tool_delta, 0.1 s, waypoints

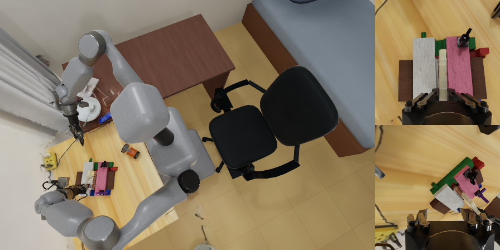R -633 1054 229, 0 68 -73, 76 -47 -44, 65. L -576 1106 -5, -2 97 25, 100 2 -2, 14. Camera 1188, 0 95 31, 100 0 0

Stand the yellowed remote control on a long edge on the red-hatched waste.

R502499500500500500499 L495498513499501496486
